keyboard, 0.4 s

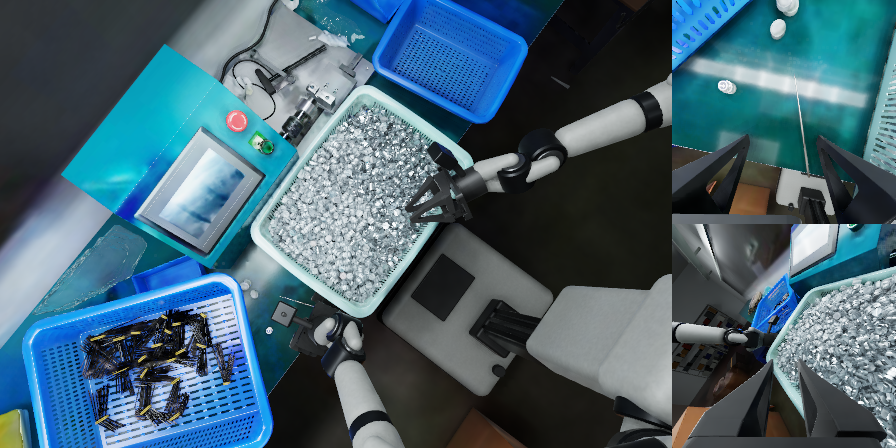R 148 785 110, -86 27 -43, -14 68 72, 30. L -65 984 -105, -37 91 17, 44 1 90, 82. Camera 1003, 0 99 11, 100 0 0

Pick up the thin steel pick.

R> x1 L> f4 w1 x1
